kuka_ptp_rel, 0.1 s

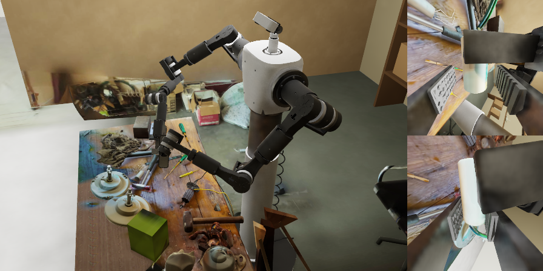R joints -39 68 29 -88 66 48 -106, 561 -25 165, 33 72 -62, 25 56 79, 24. L joints -125 -97 126 -80 -60 83 -28, 536 -6 171, -16 -78 -61, -24 -57 79, 49. Camera 871 1473 1297, -28 -78 -56, -94 34 0

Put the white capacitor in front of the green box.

R: GRIP(0.0)
L: GRIP(41.9)
